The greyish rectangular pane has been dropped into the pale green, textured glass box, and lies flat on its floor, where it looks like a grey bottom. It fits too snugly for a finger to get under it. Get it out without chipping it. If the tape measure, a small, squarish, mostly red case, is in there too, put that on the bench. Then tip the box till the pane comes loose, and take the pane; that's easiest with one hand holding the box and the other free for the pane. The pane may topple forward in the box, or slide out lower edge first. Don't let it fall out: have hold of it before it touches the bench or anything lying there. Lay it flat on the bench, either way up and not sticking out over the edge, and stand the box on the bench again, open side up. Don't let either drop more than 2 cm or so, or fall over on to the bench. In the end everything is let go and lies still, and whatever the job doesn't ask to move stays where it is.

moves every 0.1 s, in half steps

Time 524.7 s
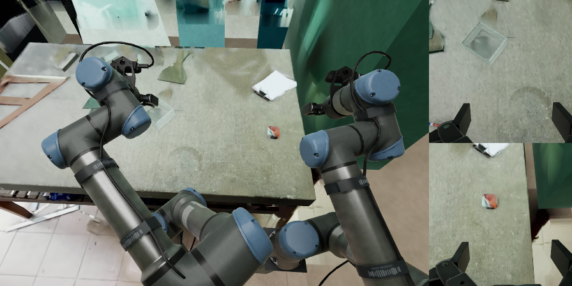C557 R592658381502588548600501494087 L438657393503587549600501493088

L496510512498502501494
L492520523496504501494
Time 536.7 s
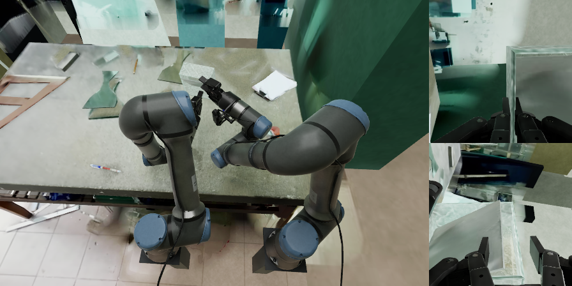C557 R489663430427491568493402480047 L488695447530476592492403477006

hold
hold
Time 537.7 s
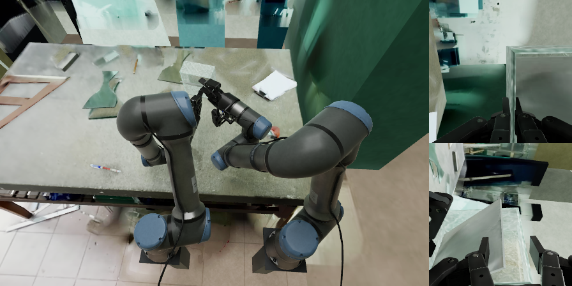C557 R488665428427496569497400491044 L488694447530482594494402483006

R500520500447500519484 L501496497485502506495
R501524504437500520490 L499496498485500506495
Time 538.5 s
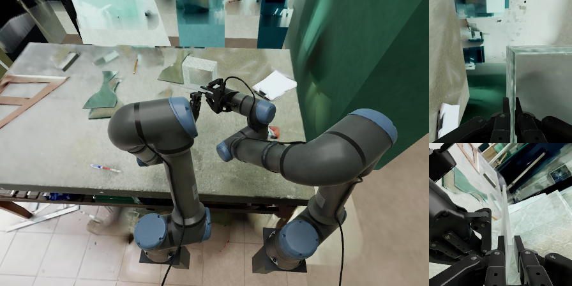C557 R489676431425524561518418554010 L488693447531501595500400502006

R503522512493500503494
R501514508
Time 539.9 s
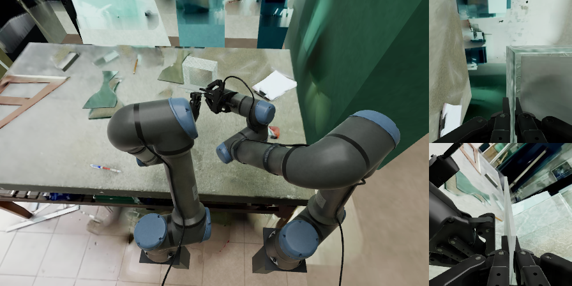C557 R488675429425525561519420556005 L487693447531502595501400502006

R481452445
R482450443
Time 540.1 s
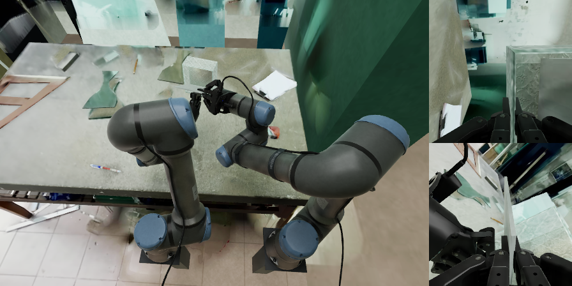C557 R486670423425525561519420556005 L487693447531502595501400502006

R484452442
R503460447501500497495 L483500507
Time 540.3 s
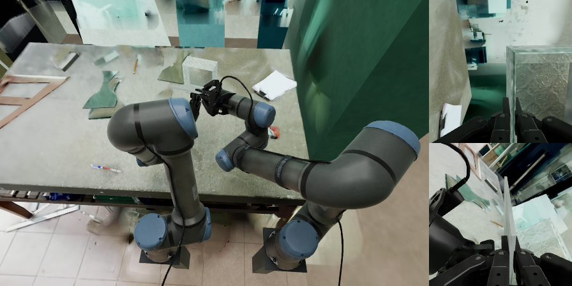C557 R485665418425525561519420556005 L487693447531502595501400502006

R521468449500500496495 L468500511
R554482457503502490495 L437500520
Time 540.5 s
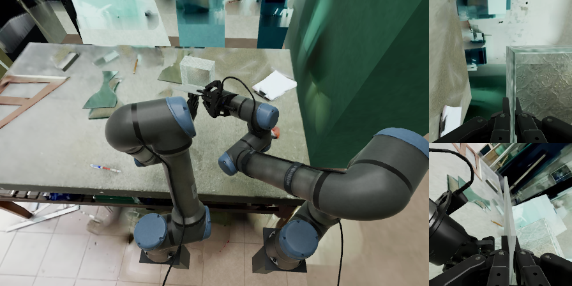C557 R487663414426527562518419556005 L484693448531502595501400502006

R575492460502502488495 L420502527
R584514478504504483495 L411512524490500502495
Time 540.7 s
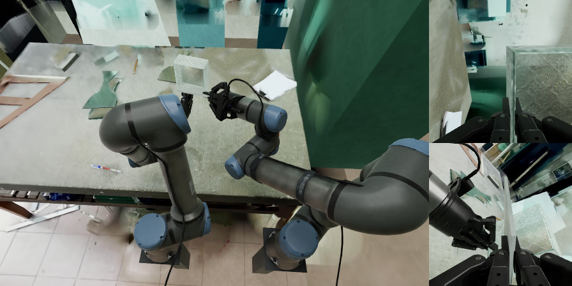C557 R495662411428529563515418555005 L476693450531503595501400503006

R578530491505504481495 L418522515481500505495
R557564520508506476495 L436538495464500512495
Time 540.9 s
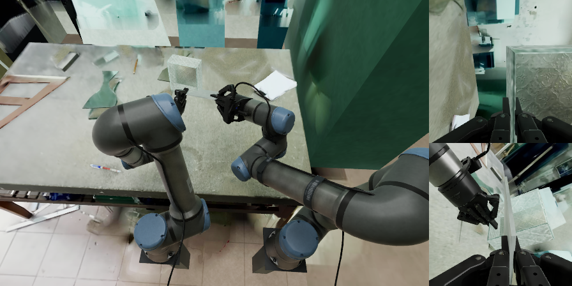C557 R501666411431532564510416553005 L469696451531511594503401511006

R545586538507506474495 L450548481455500516495
R529610557507508469495 L465560466443500520495
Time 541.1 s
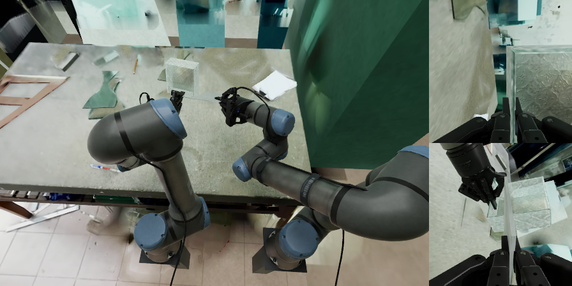C557 R505674415435537567504414551005 L465701449530528591508404526006

R525616563507508467495 L466564464442500521495
R520622567508508467495 L469566459438500522495
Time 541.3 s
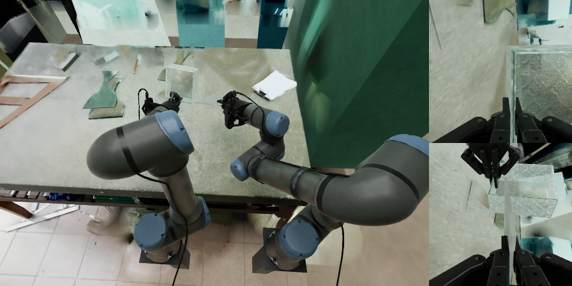C557 R507682419440541569498413549005 L462705447528542586513409540006

R522620567508508467495 L469568459437500520495
R522620567508508467495 L471570460437500520495
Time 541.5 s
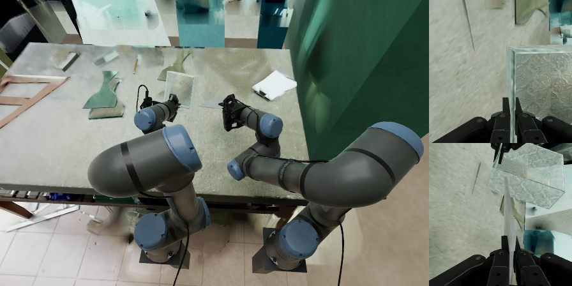C557 R509696427448546572488413547005 L459714442524565572520424562006

R522618567508508467495 L471574460439500520495
R520618567507508469495 L469580460440502522495
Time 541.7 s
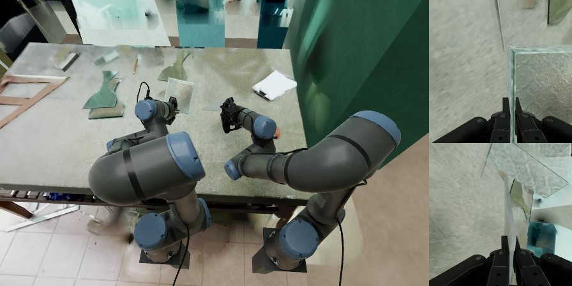C557 R511707433454549574480413545005 L456721438519579558524439575006

R520618567509508468495 L469582459438502522495
R520618567508508467495 L469588460437502520495
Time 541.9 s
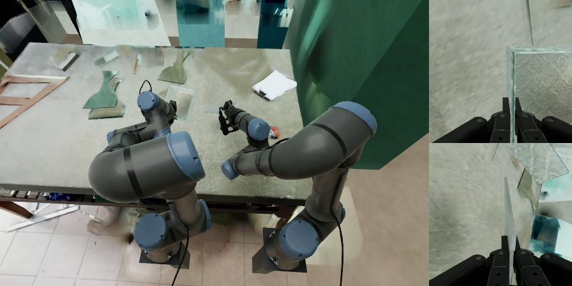C557 R513718439462551577472414543005 L453729434513590541528457586006

R522618567508508467495 L471588458437500520495
R519608559506506472495 L473582463445500519495
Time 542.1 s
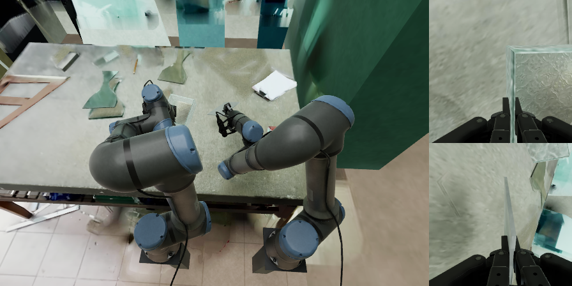C557 R515728445469553579464417542005 L451737430507597522531476592006

R517600549506506476495 L477574468453500516495
R511578532504504483495 L484562481469500510495
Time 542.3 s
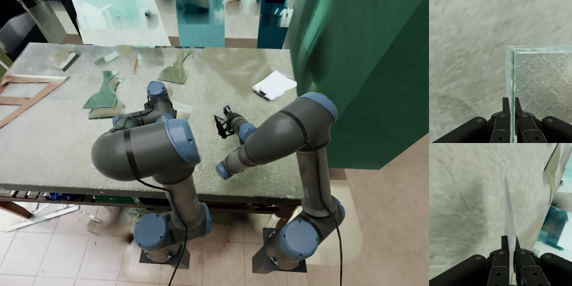C557 R516735449473554580460418541005 L449742428503599511532488594006

R505562519503502490495 L491554488481500505495
R498542507 L497540497493500503495
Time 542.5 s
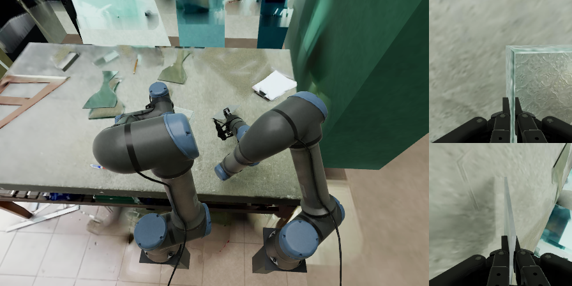C557 R517742451476554581457419541005 L448748426501600504532496595006

R499534503 L498534501
R500522500 L498522501
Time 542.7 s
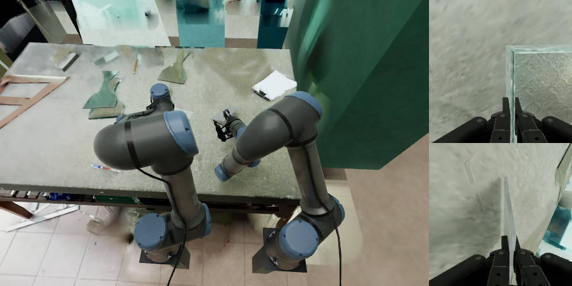C557 R517745451476554581457420541005 L448750427500600503532497595006

R500516500 L501516497
R500508500 L501506497500498500525
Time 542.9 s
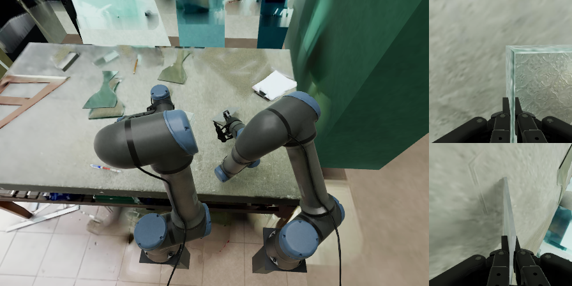C557 R517746451476554581457420541005 L448751427500600503532497595006

L500504500500498500525
L500504500500500500524
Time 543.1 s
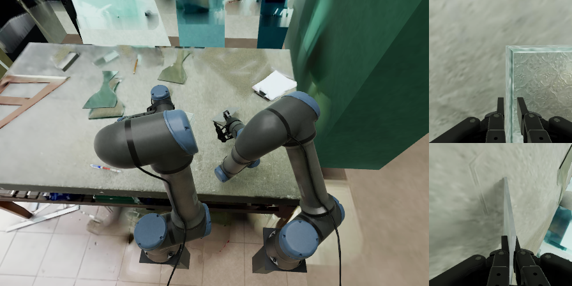C557 R517746451476554581457419541005 L448752427500600503531497595022

L500502500500500500513
hold
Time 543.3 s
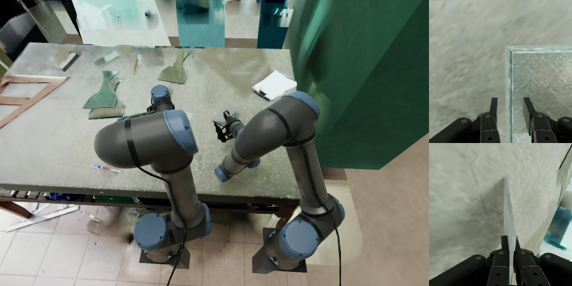C557 R517746451476554581457419541005 L448752427500600504532496595030

hold
hold
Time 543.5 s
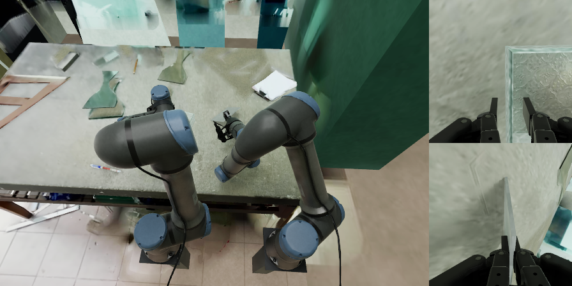C557 R517746451476554581457419541005 L448752427500600504531496595030

R498498501500500500514 L499496498
L499490498
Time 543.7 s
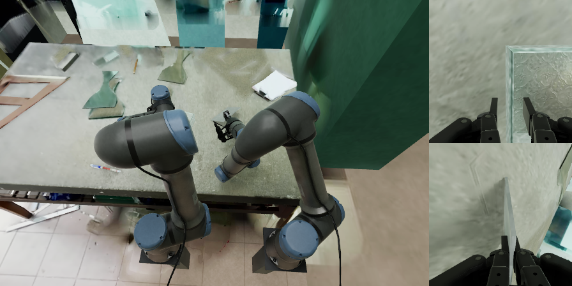C557 R517746451476554581457420541010 L448752426500600503531497595030

R500502500500500500510 L500470500
R503506497 L499454503
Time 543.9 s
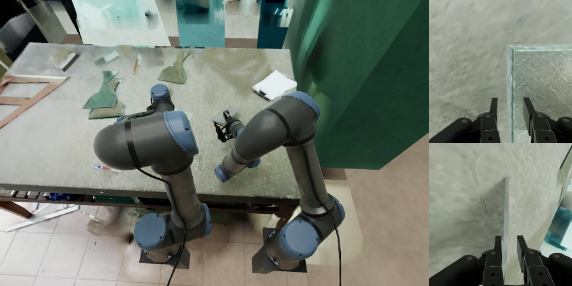C557 R517746451476554581457419541017 L448749426501600503531497595030

R506516493500500500504 L499436503
R509524490500500500506 L499430503
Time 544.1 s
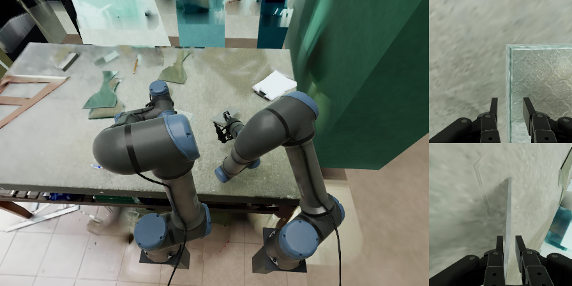C557 R517748450476554581457419541019 L448744426501600503531497595030

R508526493500500500512 L499420503500500500517
R506522493 L499416503500500500517
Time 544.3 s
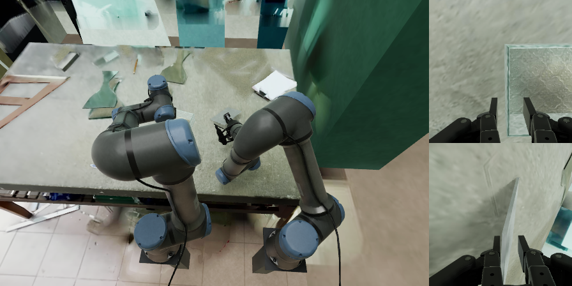C557 R518750450476554581457419541024 L448737426501600503531497595036

R507522495499500498505 L498408501500500500536
R507522495 L499406503502500499524
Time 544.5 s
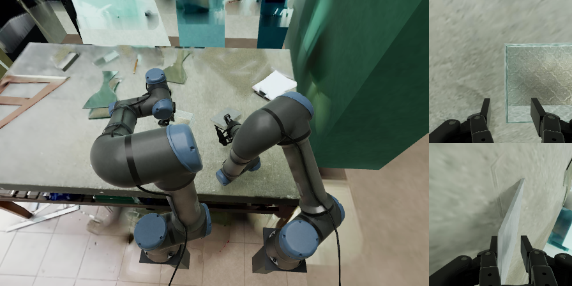C557 R518752449476554581457420541027 L448729426501600502531498595053

R507516495 L499412503502500499535
R508510493497500497500 L501420502502500499524
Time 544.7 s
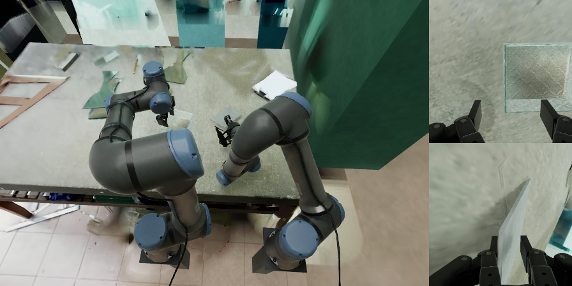C557 R519753449476554581456420541026 L448723426501600503531497595067

R511504489493500492500 L500442500500500500521
R513502489487500488500 L500460500501500502513
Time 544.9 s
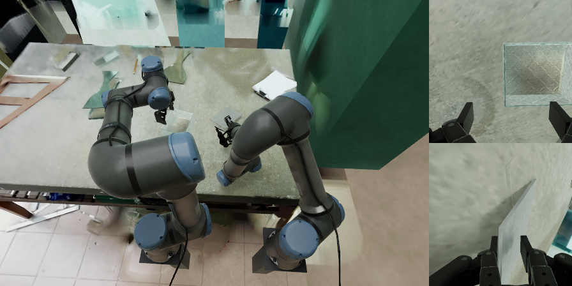C557 R520754448478557579454423543026 L448716426501600503531497595085

R516498485485502484500 L499482503501500502505
R518500485485502484500 L499490503
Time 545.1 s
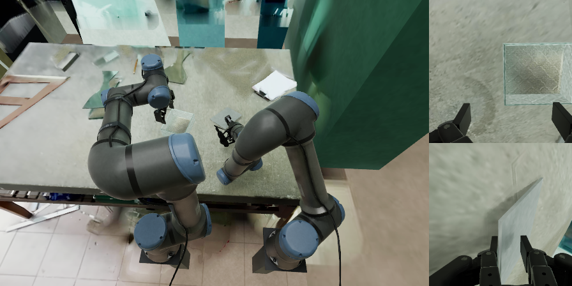C557 R521754447481562576450427547026 L448715426500600503531497595088

R524498478489500487500 L499496503
R525496475492498490500
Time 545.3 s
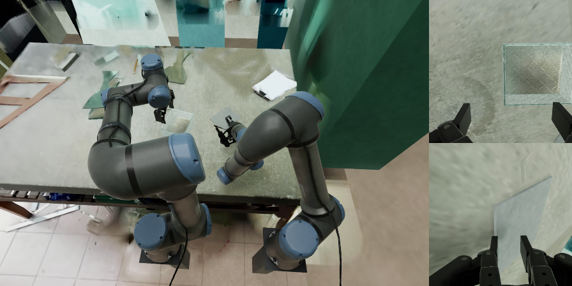C557 R523754445484566574448431550026 L448715427500600503531497595088

R530488471493500494500
R531480470496500495500
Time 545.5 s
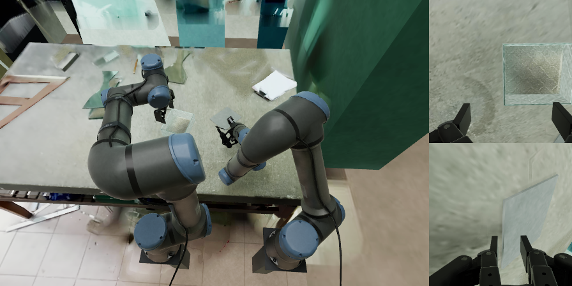C557 R526754442485567572446433551026 L448715427500600503531497595088

R530456473496500495518
R528436474496500495518
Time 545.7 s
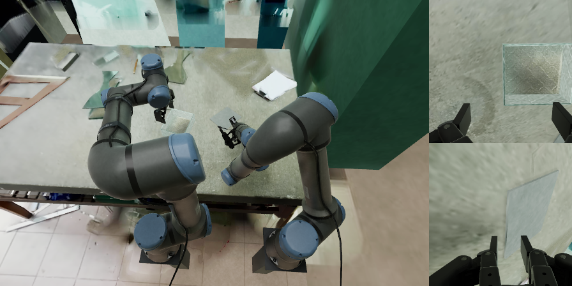C557 R529750440486569571445435552034 L448714427500600503531497595088

R522410479497500497537
R519398482497500497524
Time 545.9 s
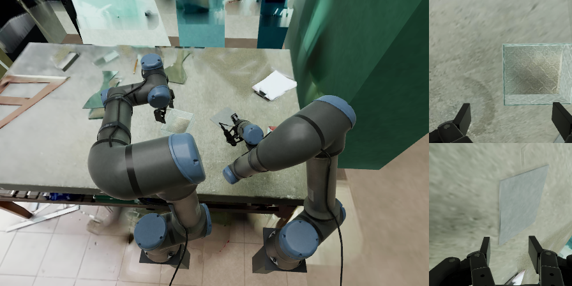C557 R530744438486569571444436553044 L448714427500600503531497595088

R513398489499500498540
R512404491499500498530
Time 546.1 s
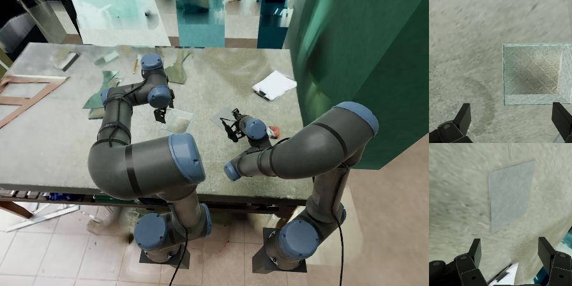C557 R531734437487570570444437553064 L448714427500600503531497595088

R507432495500502500523
R503452497500500500512
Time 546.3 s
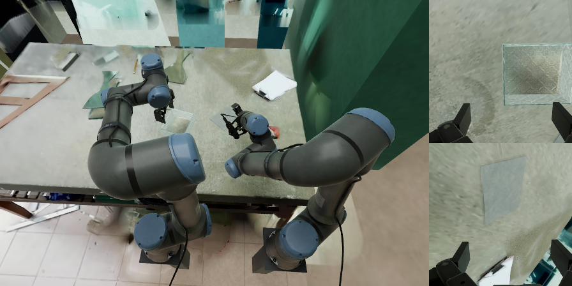C557 R532726436487570570444437553087 L448714427500600503531497595088

R500482500
R500490500
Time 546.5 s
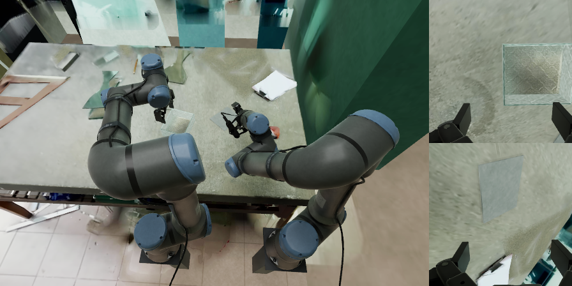C557 R532725436487570570444437553087 L448714427500600503531497595088

hold
hold
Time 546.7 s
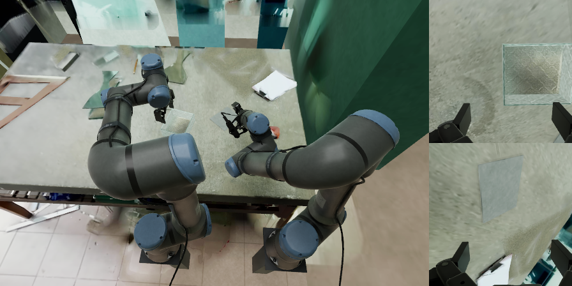C557 R532725436487570570444437553087 L448714427500600503531497595088

hold
hold
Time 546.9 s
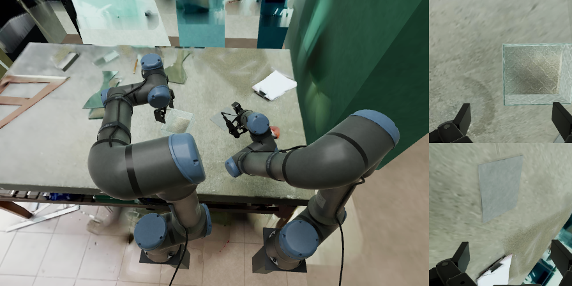C557 R532725436487570570444437553087 L448714427500600503531497595088

hold
hold
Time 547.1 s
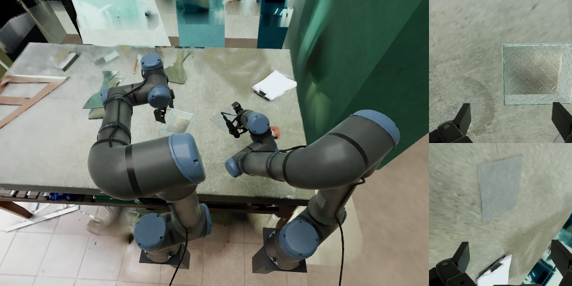C557 R532724436487570570444437553087 L448714427500600503531497595088

hold
hold
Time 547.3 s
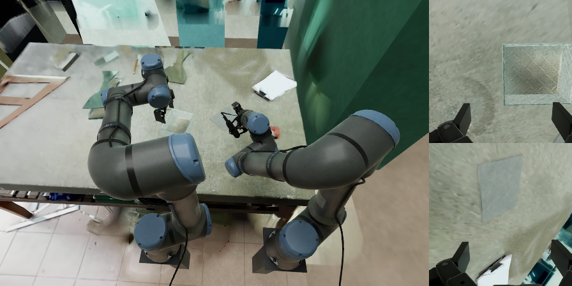C557 R532724436487570570444437553087 L448714427500600503531497595088

hold
hold
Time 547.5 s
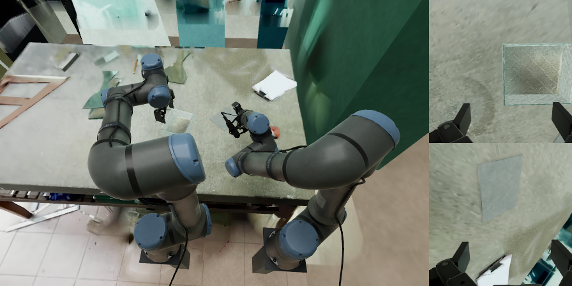C557 R532724436487570570444437553087 L448714427500600503531497595088

hold
hold
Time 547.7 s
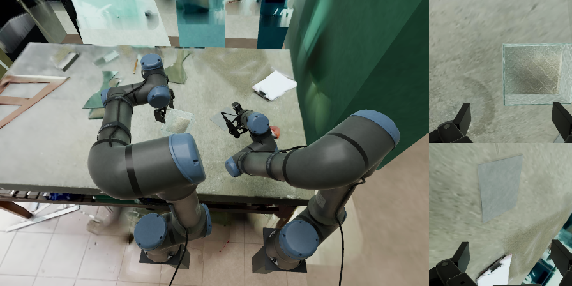C557 R532724436487570570444437553087 L448714427500600503531497595088

done
